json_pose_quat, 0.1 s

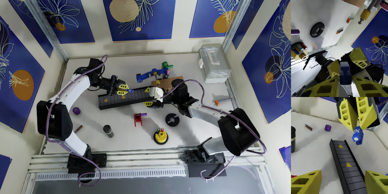R 261 -15 205, 23 94 -24, 93 -15 34, 50. L 299 81 229, -4 -89 -45, 56 -39 73, 12. Camera -196 -23 941, 53 1 -85, -3 -100 -3
{"right": {"position": [0.261, -0.015, 0.205], "rotation": [0.288, -0.524, -0.586, -0.546], "gripper": 0.050}, "left": {"position": [0.299, 0.081, 0.229], "rotation": [0.494, 0.817, 0.241, -0.170], "gripper": 0.012}}

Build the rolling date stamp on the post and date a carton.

{"right": {"position": [0.270, -0.003, 0.235], "rotation": [0.248, -0.453, -0.583, -0.628]}, "left": {"position": [0.299, 0.088, 0.240], "rotation": [0.512, 0.779, 0.291, -0.216], "gripper": 0.000}}
